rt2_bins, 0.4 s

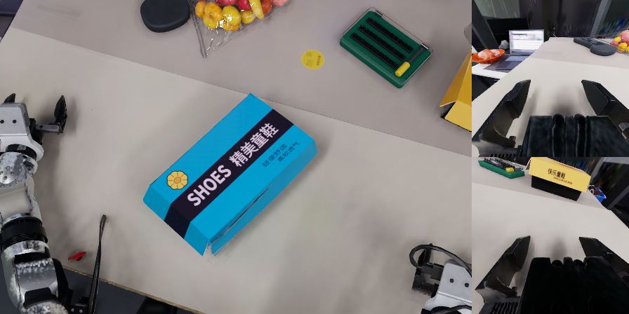R 387 -299 26, 93 -6 -36, 3 -97 24, 83. L 363 475 35, 91 36 -20, 37 -93 -2, 83. Camera 84 -36 883, 35 15 -93, 40 -92 0

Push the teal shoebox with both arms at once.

0 112 165 132 138 130 141 0 113 94 131 128 134 88 63
